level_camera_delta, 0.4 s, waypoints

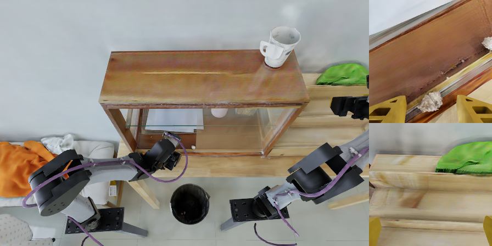R 517 580 411, -5 54 84, 100 -1 6, 93. L -72 850 346, 35 73 59, 86 0 -52, 43. Camera 889, -2 87 49, 100 3 0

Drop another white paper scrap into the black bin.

R500500500 L500506501499500500491
